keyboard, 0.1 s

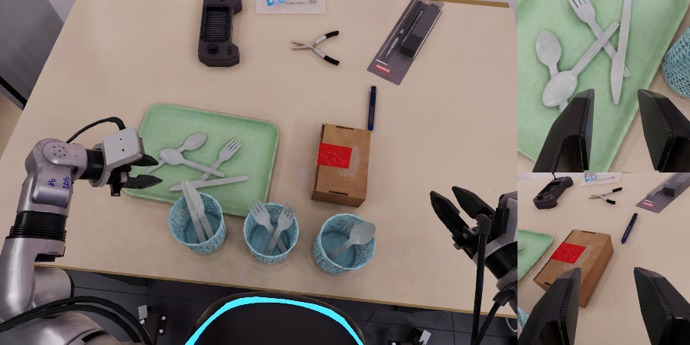R 286 492 168, -32 32 89, 94 22 26, 40. L -191 577 241, 65 73 20, 29 0 -96, 33. Camera 669, 0 92 38, 100 0 0

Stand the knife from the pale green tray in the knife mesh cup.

R> d5 r1 s1 e1 x1 L> d2 f5 e1 x1
